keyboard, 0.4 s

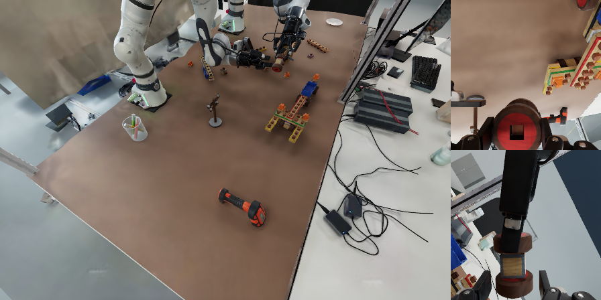R 222 554 943, 84 -19 -52, -39 -86 -32, 54. L 284 533 945, -31 64 -70, 83 -18 -53, 51. Camera 765, -1 83 56, 100 2 0

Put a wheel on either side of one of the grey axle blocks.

R> a1 L> x41
